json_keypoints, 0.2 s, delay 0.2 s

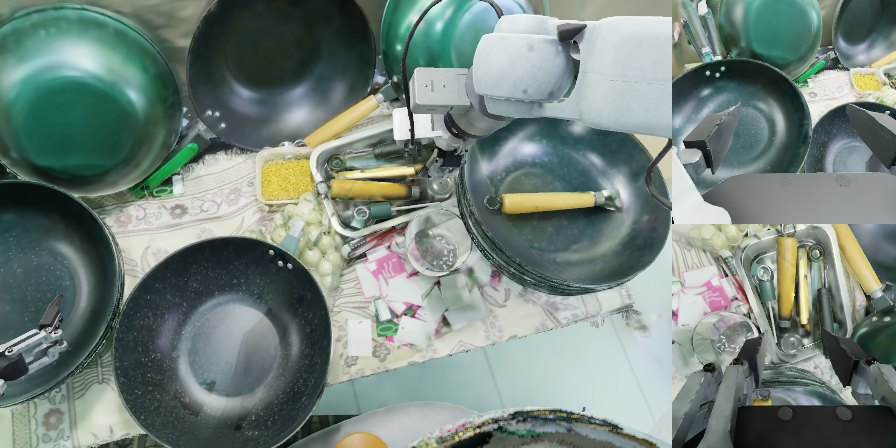R 479 -221 189, 23 13 -96, 94 -30 19, 50. L 418 327 291, 79 -23 -57, -28 -96 0, 92. Camera 140 34 939, 35 -12 -93, -33 -94 0
{"right": {"points": [451.4, -236.1, 305.1, 446.4, -210.0, 182.9, 512.3, -231.1, 196.0]}, "left": {"points": [323.6, 354.2, 359.7, 402.5, 273.1, 290.9, 433.8, 380.8, 291.3]}}

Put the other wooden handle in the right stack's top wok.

{"right": {"points": [476.4, -166.7, 227.5, 475.1, -141.2, 105.1, 540.9, -161.8, 120.4]}}
